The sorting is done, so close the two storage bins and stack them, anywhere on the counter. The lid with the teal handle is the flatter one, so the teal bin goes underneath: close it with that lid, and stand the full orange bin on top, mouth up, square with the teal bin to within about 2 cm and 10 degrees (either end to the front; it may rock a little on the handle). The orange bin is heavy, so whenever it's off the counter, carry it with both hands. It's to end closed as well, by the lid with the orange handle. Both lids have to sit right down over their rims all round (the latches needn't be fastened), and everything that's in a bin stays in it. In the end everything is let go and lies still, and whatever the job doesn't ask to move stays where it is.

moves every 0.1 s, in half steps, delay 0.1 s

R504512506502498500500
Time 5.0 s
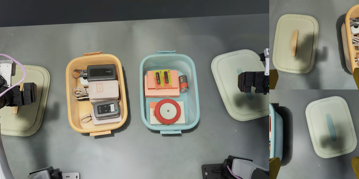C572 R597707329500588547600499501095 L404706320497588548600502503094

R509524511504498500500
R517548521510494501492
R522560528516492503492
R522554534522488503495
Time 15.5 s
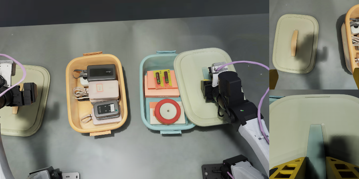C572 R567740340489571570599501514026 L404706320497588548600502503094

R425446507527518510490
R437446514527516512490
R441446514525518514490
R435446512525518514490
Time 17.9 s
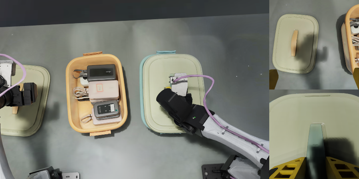C572 R535743335499566575600499502026 L404706320497588548600502503094

R483444515517504515490
R483444513517504515490
R483444513517504515490
R483444515517504515490
R483444513517504515490
R483444513517504513490
R483444515517504513490
R483444515517504515490
R483444515517504515490
R483444513517504515490
R483444513517504513490
R483444513517504513490
R483444515517504515490
R483444515517504515490
R483444515517504515490
R483444515517504515490
R483444515517504515490
R485446513517504513490
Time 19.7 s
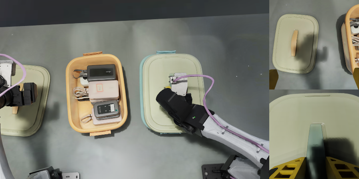C572 R534742335499565576600500501026 L404706320497588548600502503094

R489456511515504511490
R494470506511502509490
R498478504508502507490
R498478504506502506490
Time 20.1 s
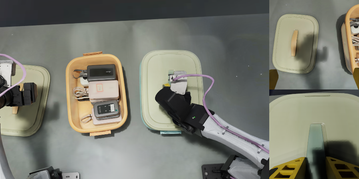C572 R533739336498562578600503500026 L404706320497588548600502503094

R498480502506500506490
R498480502506500506490
R496490500504498506490
R492496497501496508490
R492510497501496508490
R494524496500496506490
R497534490496496502490
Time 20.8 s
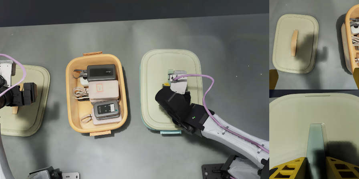C572 R532738336497561579600504500026 L404706320497588548600502503094

R499536488492496499490
R499532488492494499490
R499532488492494497490
R490526493494494502490
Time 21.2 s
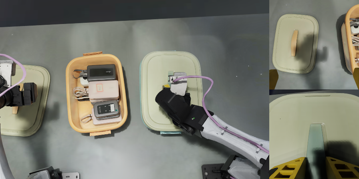C572 R533742335498563578600503500026 L404706320497588548600502503094

R482516503498494504490
R473508508499494508490
R467500514501494512490
R467492514503494514490
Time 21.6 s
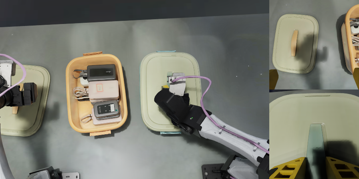C572 R532743336497563578600503501026 L404706320497588548600502503094

R467486514505494516490
R475492510503496512490
R482502507500496506490
R490520499492496497490
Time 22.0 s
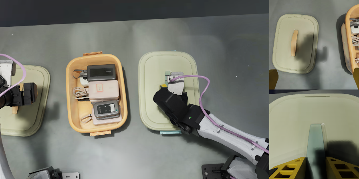C572 R530743337496562578600505502026 L404706320497588548600502503094

R497532492488496493490
R501538488485496491490
R505542482483494489490
R507544480483496489490
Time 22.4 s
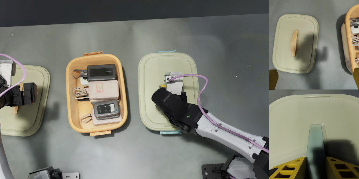C572 R530745337498564577600501502026 L404706320497588548600502503094

R512546477481496487490
R514550475479496487490
R518552471477496484490
R520556469475496484490
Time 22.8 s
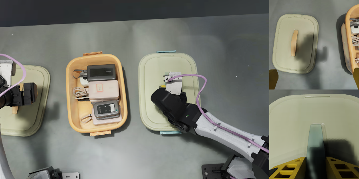C572 R530745337499564577600500502026 L404706320497588548600502503094

R522560465473496480490
R522560465473494480490
R522560465473494480490
R524560466475494480490
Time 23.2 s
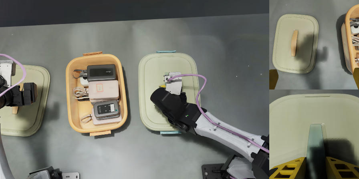C572 R530745337499565576600500502026 L404706320497588548600502503094

R524560466475494480490
R524560466475494482490
R524560466475494480490
R522560465475494480490
R524560468475494480490
R522560467475494482490
R524560466475494480490
R524560466475494480490
R522560465475494480490
R522560465475494480490
R524560468475494480490
R522560467475494482490
R522560465475494480490
R524560468475494480490
R524560468475494480490
R522560465475494480490
R522560467475494482490
R524560468475494480490
R522560465475494480490
R522560465475494480490
R524560468475494480490
R524560468475494480490
R522560465475494480490
R523566459473494480490
R521572453471496480490
R520572443469502482490
R518572433469508482490
R517570427469512482490
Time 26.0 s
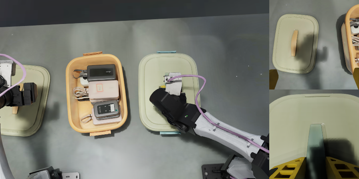C572 R530745336501565576600500498026 L404706320497588548600502503094

R517566427471516482490
R519564429471516484490
R522562433471516484490
R524562437471514486490
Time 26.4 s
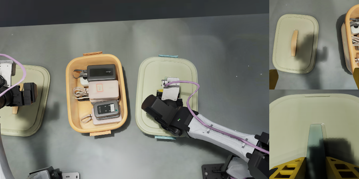C572 R528745332507565576600500491026 L404706320497588548600502503094

R524560441471514486490
R524560441473514488490
R522558441473516488490
R524558447473512488490
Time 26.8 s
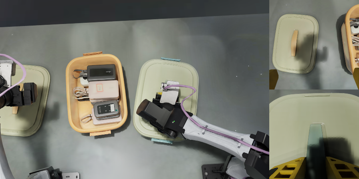C572 R528745329513565575599500483026 L404706320497588548600502503094

R523558453473508488490
R525558460473504488490
R523558461473502488490
R523558461473500488490
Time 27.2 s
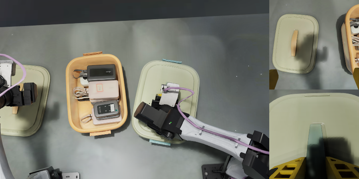C572 R528745327515565574598500480026 L404706320497588548600502503094

R523558461473500488490
R523558461473500488490
R523558461473500488490
R523558461473500488490
R510534477484500495509 L504504502
R497510490494498502500 L506508504502500500500
R492504493498498504500 L506508504
R492494497502500504519 L515518509506498500494
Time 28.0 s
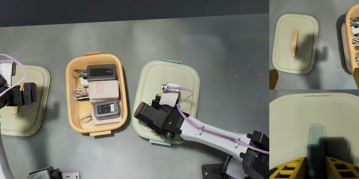C572 R528745327515565574598500479026 L405708320497588547600502503094

R492484501506500506519 L525524514510496501494
R496474500504500504511 L537538520516494499488
R506468498 L542542529522492499491
R502446500500498498500 L544544537526490500486
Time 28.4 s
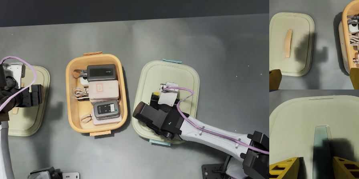C572 R525742328512564576598505480044 L411716321499587549600501501081

R500428500498496494500 L543540545528488500491
R502436498496496494500 L527522542526486500495
R484466507495490490500 L521516539526486500491
R465502514491484485500 L522512538528486498491
